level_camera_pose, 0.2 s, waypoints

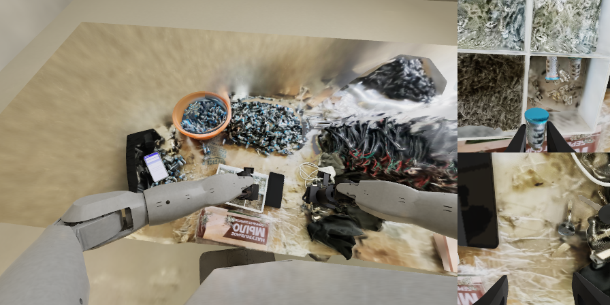R 348 797 201, -14 98 14, 95 18 -24, 50. L 86 832 229, 17 98 7, 97 -15 -17, 16. Base. Head -6 62. Camera 931, 0 88 47, 100 0 0
R587699300486598514595518476050 L521708307517598507597485483016 B500500500 E500500

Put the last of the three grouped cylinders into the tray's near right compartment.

R587699300486598514595517476051 L528710304519598505596483479000
